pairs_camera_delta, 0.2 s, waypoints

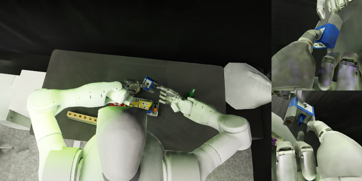R 121 -19 1123, -88 -38 -28, 33 -8 -94, 20, tips -49 -76 197, -46 -102 196, -29 -73 101, -9 -77 96, 10 -85 87. L 50 -27 1092, 92 11 37, -36 -14 92, 29, tips -45 78 195, -46 117 196, -23 80 98, -2 81 92, 15 86 84. Camera 1199, 1 -35 -94

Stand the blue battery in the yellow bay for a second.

R: position x=+44 y=+0 z=-34 rotation rx=+25.0 ry=+16.3 rz=-19.6 grip=+2 thumb thumb_x=+0 thumb_y=-1 thumb_z=+0 index index_x=+0 index_y=+0 index_z=+0 | L: position x=-53 y=+27 z=-46 rotation rx=+26.2 ry=-10.7 rz=+37.0 grip=-29 thumb thumb_x=+0 thumb_y=-1 thumb_z=+0 index index_x=+0 index_y=-1 index_z=+0
